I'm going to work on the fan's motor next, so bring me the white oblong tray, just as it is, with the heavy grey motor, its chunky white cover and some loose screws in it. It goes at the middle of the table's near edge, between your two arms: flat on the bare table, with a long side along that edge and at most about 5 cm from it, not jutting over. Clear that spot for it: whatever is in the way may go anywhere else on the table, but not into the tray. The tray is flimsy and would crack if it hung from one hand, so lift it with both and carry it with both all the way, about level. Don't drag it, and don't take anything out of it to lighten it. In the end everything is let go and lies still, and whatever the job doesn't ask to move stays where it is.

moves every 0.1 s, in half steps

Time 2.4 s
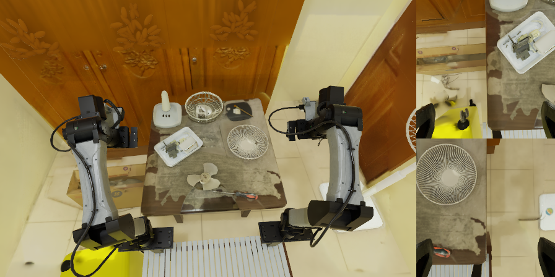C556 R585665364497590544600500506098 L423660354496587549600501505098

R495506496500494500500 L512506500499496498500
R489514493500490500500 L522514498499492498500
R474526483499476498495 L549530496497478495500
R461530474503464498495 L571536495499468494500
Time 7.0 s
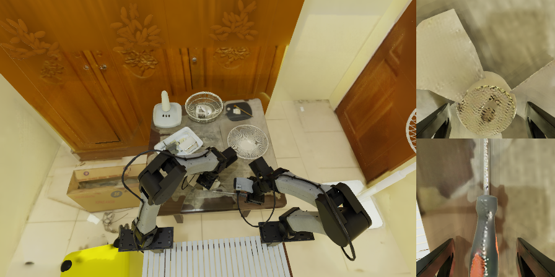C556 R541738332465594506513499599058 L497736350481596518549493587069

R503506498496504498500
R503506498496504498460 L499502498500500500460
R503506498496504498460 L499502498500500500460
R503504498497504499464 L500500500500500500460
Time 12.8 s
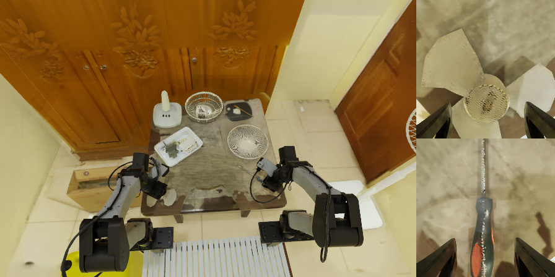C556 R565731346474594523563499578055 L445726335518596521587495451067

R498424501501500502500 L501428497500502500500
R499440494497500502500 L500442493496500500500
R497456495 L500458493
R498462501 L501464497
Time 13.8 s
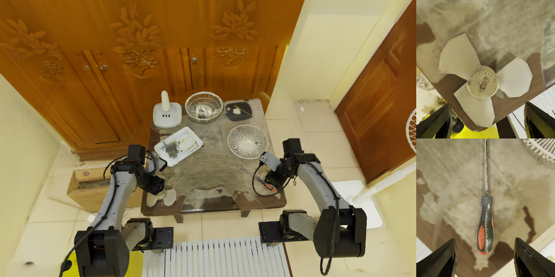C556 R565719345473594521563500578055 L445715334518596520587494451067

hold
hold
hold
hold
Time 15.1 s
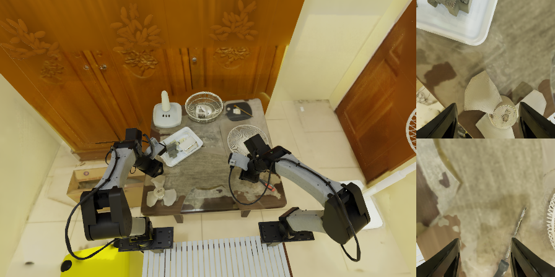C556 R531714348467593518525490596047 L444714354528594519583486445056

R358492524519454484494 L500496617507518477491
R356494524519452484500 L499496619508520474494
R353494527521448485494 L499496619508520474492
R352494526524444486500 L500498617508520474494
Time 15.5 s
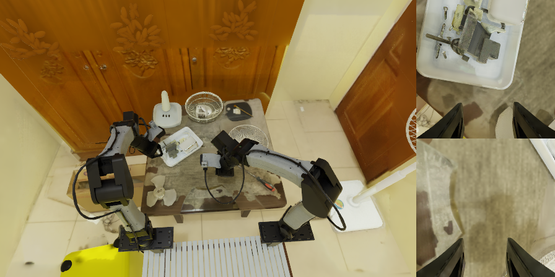C556 R504710351466592516496481598039 L443713375540590518576479438045

R351494524524442486494 L501498614506518475491
R354498520523440484500 L501498614508518474494
R355502522523440484495 L500502612508518474492
R355504522523438484500 L502506608506516475494
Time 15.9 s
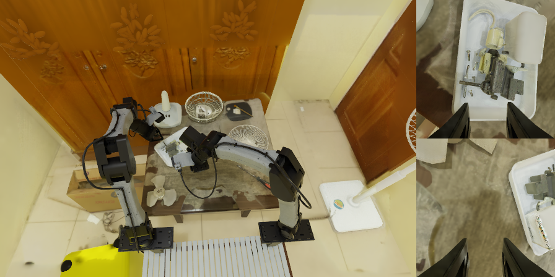C556 R478707354465593514465474590033 L442712395551585516568473432034

R377522527522446487500 L507514594505514478494
R397540534521452488500 L511522580507512480500
R441564538515466486500 L515526556504510484500
R467578538512476488500 L516530539503508486500
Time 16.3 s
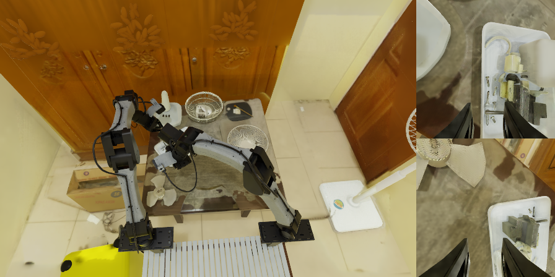C556 R461710359464593513446469578032 L443715408557580516562470428030

R491574531508486490500 L517528520501504490500
R498560527506492494500 L517526509499502491500
R505544520503496493500 L515522505499502494500
R513542513501498490500 L513522499496502493500
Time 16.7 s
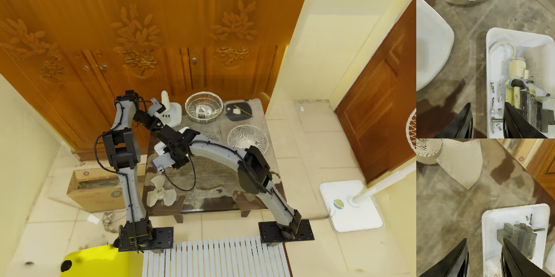C556 R458714361463592514442466574032 L444716410559579517561470427030

R512544509499500491500 L512522497496502493500
R511544507499500491500 L510522497496502493500
R511544507499500491500 L510522497495502496500
R513544506498500489500 L508522498495502496500
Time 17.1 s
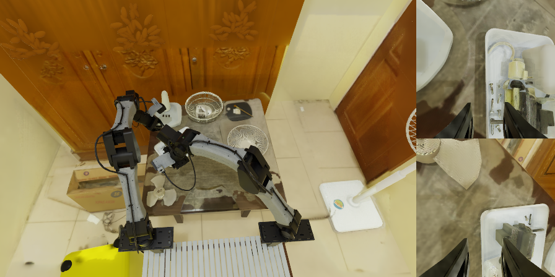C556 R458714362463592514442465573032 L444717410560579517561469427030

R515542505498500489500 L508520498
R514534503499500491500 L506514499
R509518504 L503504498
R504504502
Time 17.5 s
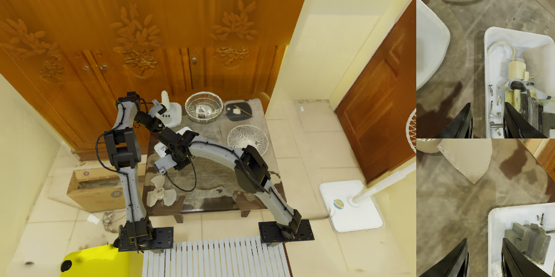C556 R460719362467593513440469574032 L445718410561578515560468427030

hold
hold
hold
hold
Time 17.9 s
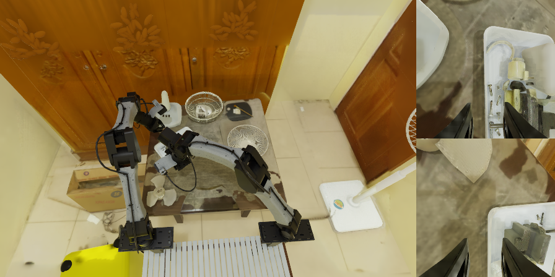C556 R460719362467594513440468574032 L445719410561578515560467427030

hold
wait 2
R499506505 L507508503
R500516512 L514518503
R503540524 L529540506
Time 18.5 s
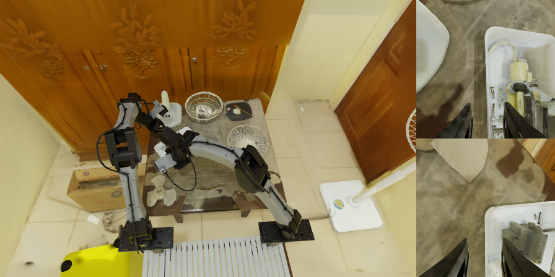C556 R460720364466593515441467573032 L446721411561578516559469425030

R508564533 L541556506
R510580536 L548564506495496499500
R511582533495498496500 L549568503492494498500
R505566525495496499500 L538562501490492499500
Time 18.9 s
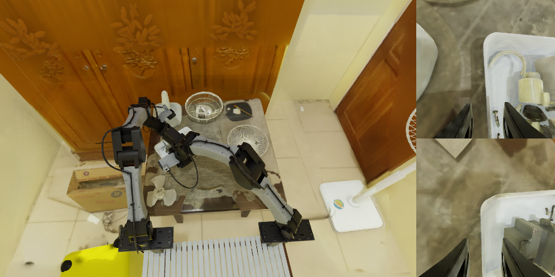C556 R461731371467593516442467574032 L455730413561577517557472423030

R501552518496496500500 L529556499487492498500
R497534507496496500500 L518540499490492499500
R497526499496496500500 L509530499491494501500
R495516496494496501500 L503518498491494501500
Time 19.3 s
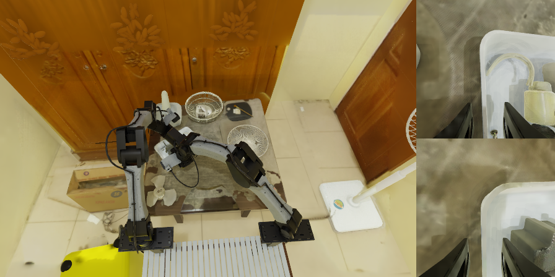C556 R462736374468593515441467574032 L458736413562577516558469424030

R494508494495496503500 L500512500494494501500
R494506494 L498508501496494500500
R494504494 L497506502497494502500
R495504491 L497506499494496501500
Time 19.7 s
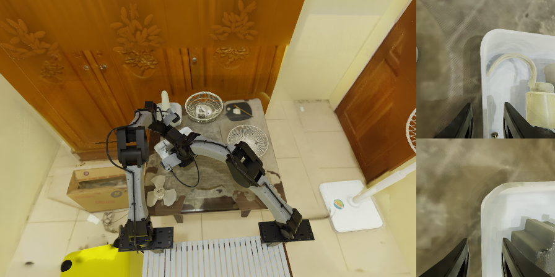C556 R462737374467593515441468574032 L458737413562577516558469425030

R494504494 L497506499496496500500
R497506495 L497504502
R498504497 L497502502
L498502504
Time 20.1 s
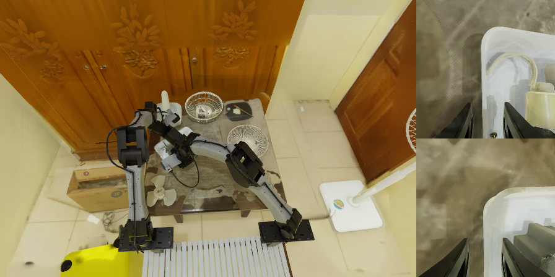C556 R462737373466593513440468574032 L458737413562577515559467426030

L498500504
L498500504
L498498504
L498496504
L498496504
R500500500502500499494 L498496504501500502494
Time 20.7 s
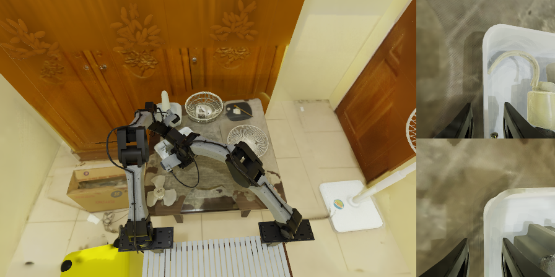C556 R462737373466593513440468574030 L458738413561578515559467427028

R500500500502500499494 L498496504501500502494
R500500500500500500488 L499498503501500502488
R500500500500500500488 L499500498500500500488
R500500500502500499488 L501500497500500500489
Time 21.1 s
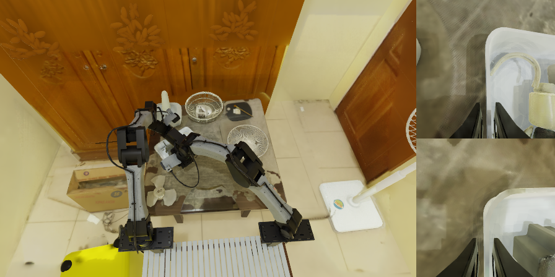C556 R462737373466593513440468574014 L458737413561578516560468426012

R500500500500500500491 L501500497500500500492
R500500500500500500493 L501500497500500500494
R500500500500500500495 L501500497500500500495
hold
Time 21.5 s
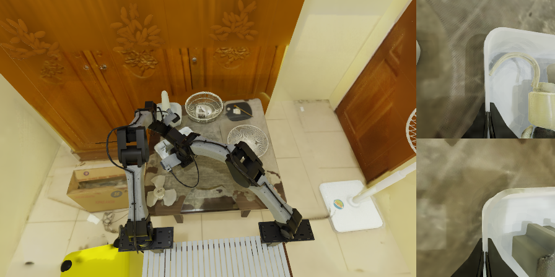C556 R461737373466593513441468574003 L458737413561578516559468426003

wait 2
R499500498502498499504 L501500497497498499504
R499492498 L501492497
R499484498 L501484497
R500466500 L501466497
R498446501 L500448500
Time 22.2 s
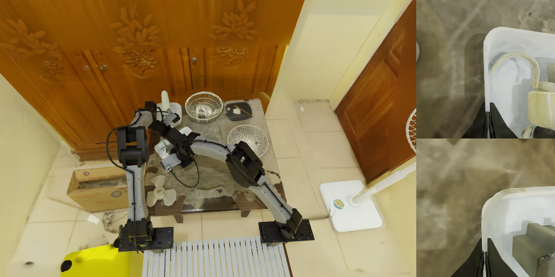C556 R462737373467594511440470574003 L458737413561578514560467427003

R495440503 L499440503
R489438509507500503500 L500432512507500500500
R489444513509502504500 L500432519511500498500
R488450519510504505500 L501436521513502499500
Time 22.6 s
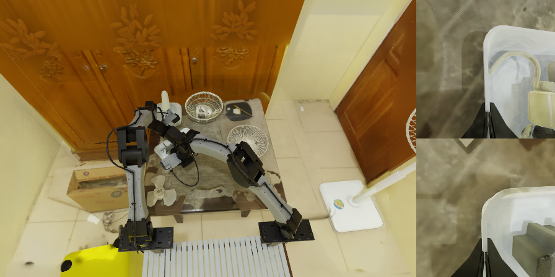C556 R463734371469595508438474574003 L458736410560579511560464429003

R488454519511504507500 L500440523515502498500
R487456517510504505500 L500442523515502498500
R489456516510504505500 L502442522515502498500
R489456516510504505500 L502442522515502498500
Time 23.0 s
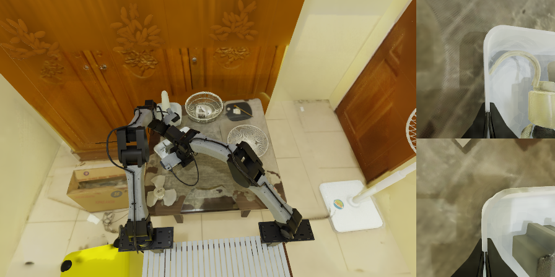C556 R463733371469595509439473574003 L458735411560579511560465429003

R490462515509504507500 L501450518514500496500
R491468512506502506500 L501458513512500497500
R492472507506502506500 L502464508508500498500
R493476504503502505500 L503472505507500496500
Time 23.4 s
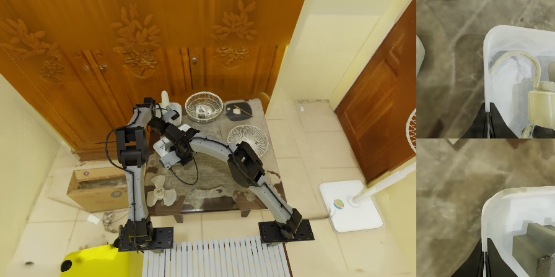C556 R462731373468594512439470573003 L457731413559579514561468427003

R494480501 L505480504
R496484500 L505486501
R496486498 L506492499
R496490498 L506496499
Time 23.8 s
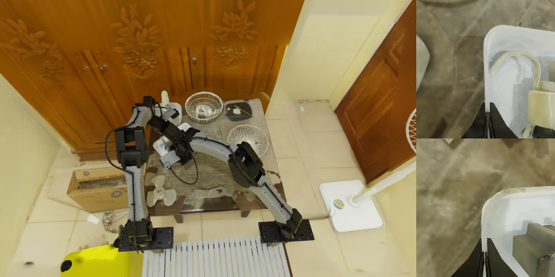C556 R462730373469594513439470574003 L457728414560579517561470426002

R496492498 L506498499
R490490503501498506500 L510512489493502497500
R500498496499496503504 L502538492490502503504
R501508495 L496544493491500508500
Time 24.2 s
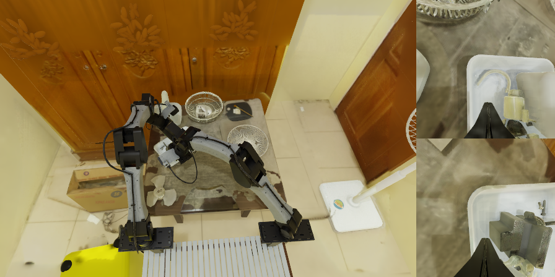C556 R461727374465593515441466574000 L459723414563575518559468426000

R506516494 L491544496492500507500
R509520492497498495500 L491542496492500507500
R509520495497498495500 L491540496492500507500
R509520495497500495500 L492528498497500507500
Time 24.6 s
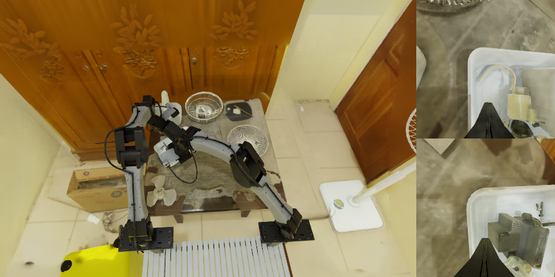C556 R460727374464592514441466573000 L459728413562577515560467427000

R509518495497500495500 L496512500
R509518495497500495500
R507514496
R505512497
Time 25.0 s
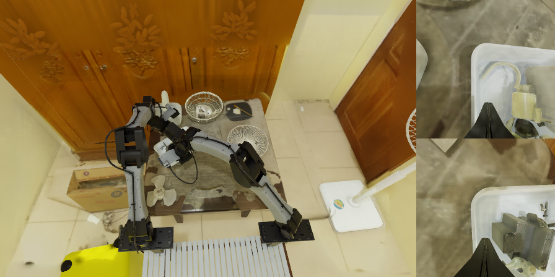C556 R461728373466593514441467573000 L458729413561578516560468427000

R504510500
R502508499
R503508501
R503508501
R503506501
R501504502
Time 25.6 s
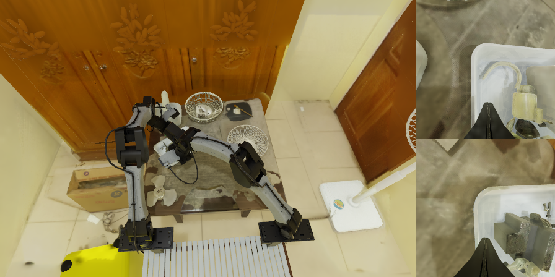C556 R461728373466593513440468574000 L458729413561578516560468427000

R501504502
R501504502
R498504501 L500496500
L500496500
R501504502 L500496500
L498496501
L498494501
L498494501
R498492492500500500514 L489486502500500500514
R497480483500500500507 L482476501500498500507
R491450461500500500508 L463454508502498499512
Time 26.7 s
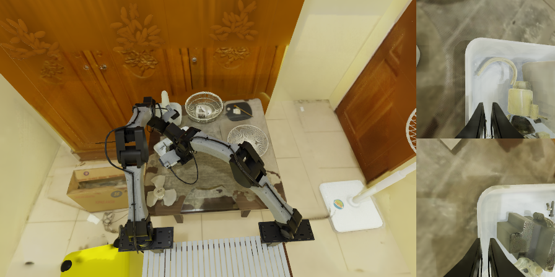C556 R463729372468594512440470574009 L458729411561578512559465427010

R485418444 L448434515506498499508
R474398441504500507512 L443442522509496499515
R464376447509500515508 L449468519509496499510
R464402482511502519507 L478504513504498500507
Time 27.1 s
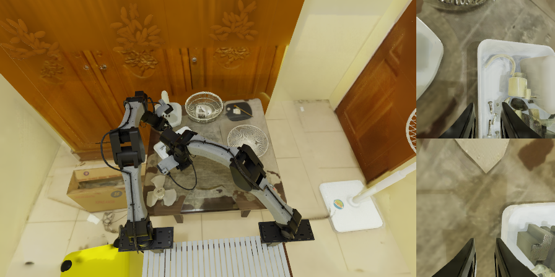C556 R462725363473596508437476574021 L451720413560578516561468427026

R476442510511504519500 L500530507
R484488528508504514500 L506540506
R495518534505502509500 L507546496493498497500
R504528530 L507532496493498497500
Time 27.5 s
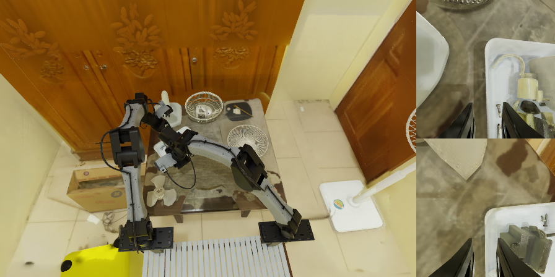C556 R459723367466593512440468573023 L451724414560578518561471426027

R506532522 L506522494493498497500
R504530507 L506518494493498497500
R501524497 L505516497493498497500
R497514495 L503512498493498497500
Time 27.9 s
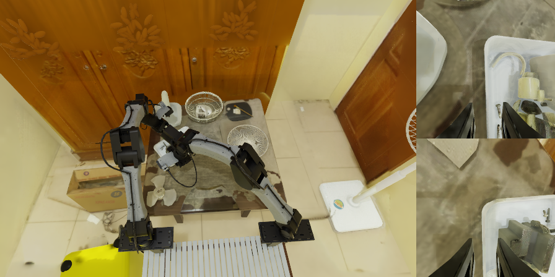C556 R460726369466593513440468573023 L451725414560578518560470426027

R497510495 L504512500495498499500
R499510494 L504512500
R500508496 L503512498
R498504497 L502510499
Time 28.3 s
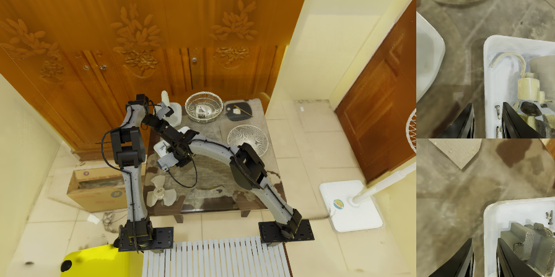C556 R460727369466593512440469573023 L452726414560578517561469427027

L500504500
hold
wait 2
L499496503
L499496503
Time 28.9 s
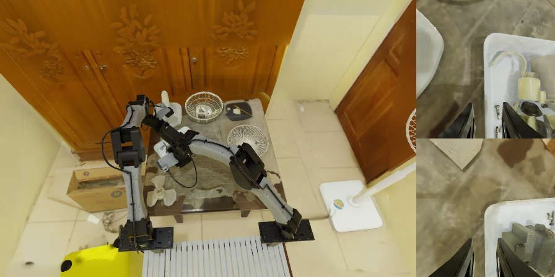C556 R460728368466593512440469573023 L452727413560578516561468427027

L499496503
hold
hold
R499506505 L504508502
R499516510 L507518500
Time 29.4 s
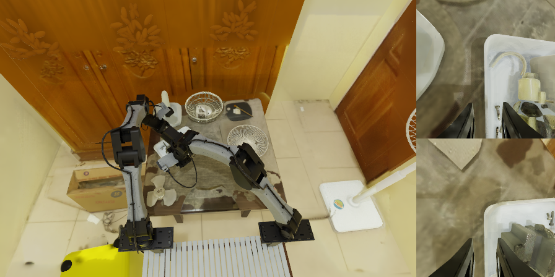C556 R460728369466593512440468573023 L452726414560578517561469427027

R500532516 L516534500
R506546522 L524554493
R510550524 L526562485492500498500
R514548524 L525560483490498499500
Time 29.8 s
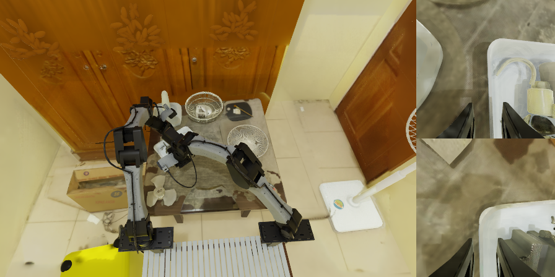C556 R459734372465593513440467573023 L455732415560578518560471426027

R513538518 L516548484492498498500
R511526510 L510536485493498500500
R509514507 L506526487493498500500
R509510504 L504520488493500500500
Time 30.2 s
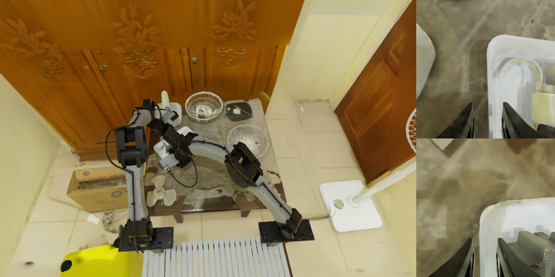C556 R459737373465593512440468573023 L456735415561577518561469427027

R509510504 L503520489
R509508504 L503516489
R509510504 L502512492
R509508504 L502508492
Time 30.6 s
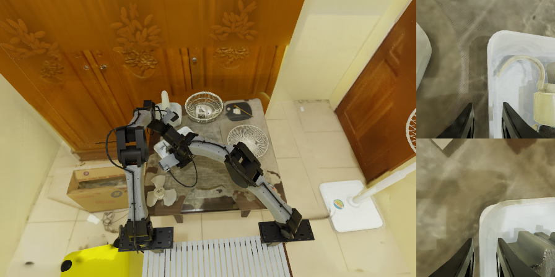C556 R459737373465593512440468573023 L457736414561578517561468427027

R509508504 L502506492
R505506501 L500506493
R503504501 L500506493
L500506496
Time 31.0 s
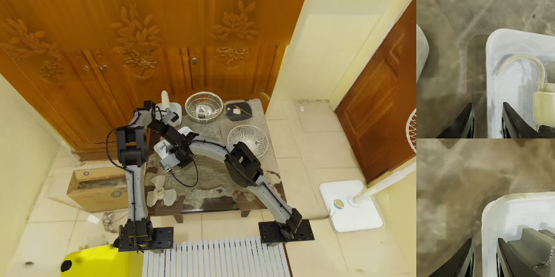C556 R460738374466593512440469573023 L457737414561578516561468427027

L500504496
hold
hold
hold
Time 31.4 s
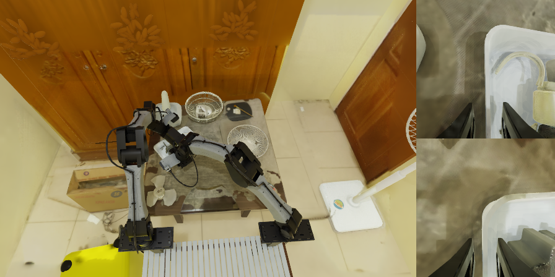C556 R460738374466593512440469573023 L457737413561578515561467428027

hold
R499500498502500499494 L500498500503500501494
R500500500502500499494 L500498500503500501494
R500500500502500499489 L499496503503500501488
R500498500502500499490 L500490507503500501488
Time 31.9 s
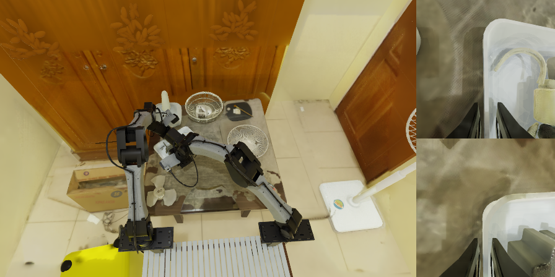C556 R460738374466593512440469573011 L457739412561578515561466428015

R499500498502500499493 L500490507504500500490
R500500500502500499495 L500490507504500500493
L500490507503500501495
L500490504
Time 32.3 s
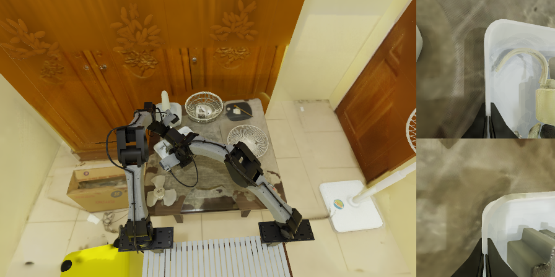C556 R460738374466593512440469574003 L457739413560578515560468427003

L500490504
L500490504
R501500502502500499504 L500490504502498499504
L500490504
L500490504
L500490504
L500490504
L500490504
L500490504
L500490504
L500492504
L502492503
L501492502
L501492502
L501492502
L501492502
L501492502
L503492501
L501492502
L503494501
L503494501
L503494501
L503494501
R498486501501500502500 L501474506503500498500
R495474503 L500454512506500499500
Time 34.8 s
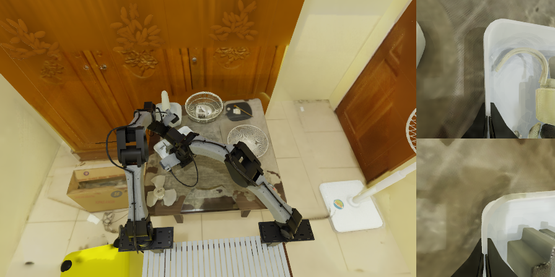C556 R461738374466593513440468573003 L456738413560579516561468427003

R493452504503500505500 L500442512506500499500
R490430506502500508500 L502432511508500498500
R492430502501502509500 L502436508508500498500
R488432500501502509500 L502438508508500498500
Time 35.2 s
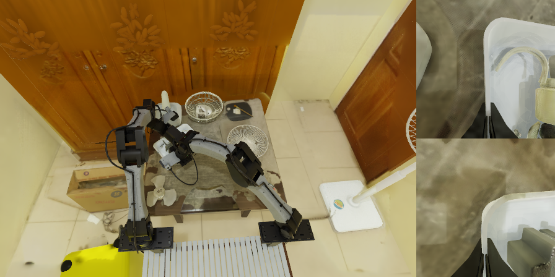C556 R461734375467593514438468572003 L456734414560579516561469428003

R491458496498502508500 L502462503503500498500
R494482494496502505500 L503486498501500497500
R496486493493502504500 L502492496
R498486492493504504500 L504492495
R493486492494504506500 L503492493
R495486491494502506500 L503492493
R495486491493502504500 L503492493
R497486490493502504500 L503492493
R493486492496502505500 L503492493
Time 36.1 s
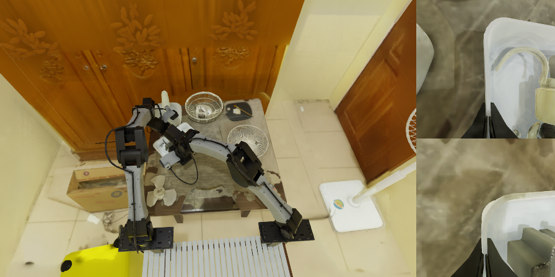C556 R461733375467593514438468572003 L456733414560579516562468428003

R493486492496502505500 L504492495
R494486494496504505500 L502490496
R493486497496504505500 L503490498
R495486499498504504500 L503490501
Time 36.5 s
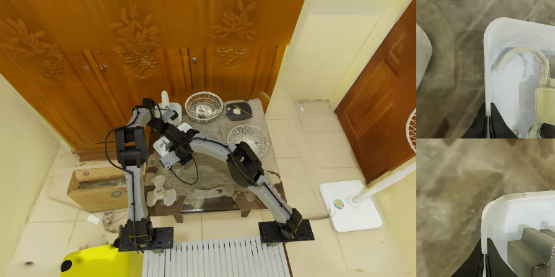C556 R461733375468594513438468572003 L456733414560579516562468428003

R495488499498504504500 L503492501
R493492500499504505500 L503494501
R495494499 L503496501
R496496498
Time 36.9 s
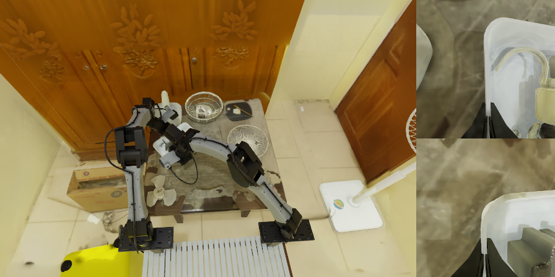C556 R461732374467594513439468572003 L456732414559579516562468428003

R496496498
hold
hold
hold
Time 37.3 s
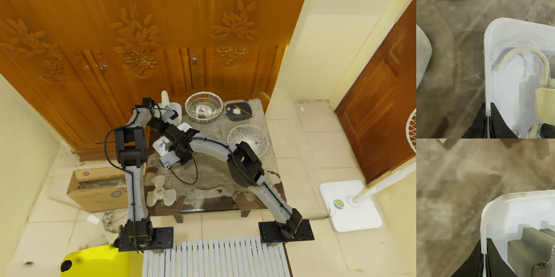C556 R461732374467593513439468573003 L456732413559579516562468428003

hold
hold
hold
hold
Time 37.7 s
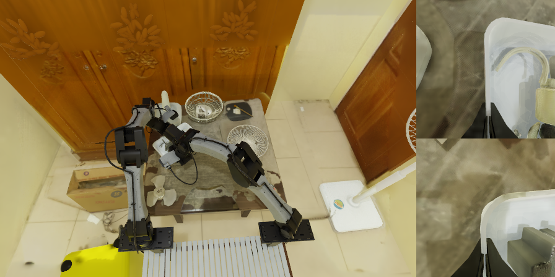C556 R461732374467593513440468573003 L456732413559579516562468428003

R505502485499500498500 L513502487499504498500
R511506472498502497500 L522504475499508498500
R519506458498506497500 L536504460497512499500
R523508453500510496500 L542504454499516498500
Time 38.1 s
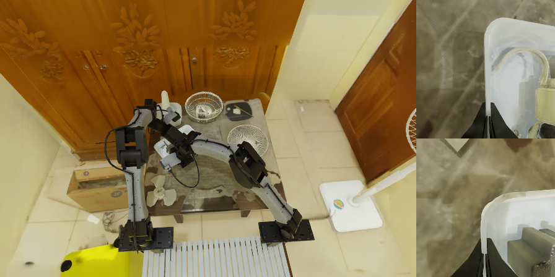C556 R463732370466593513443469576003 L460732409560579513558467426003

R532510444501516495500 L558504442500520500500
R541512436501520495500 L568506431502522499500
R546512428501524495500 L578506420499526498500
R549512426500526493500 L582506416498528497500
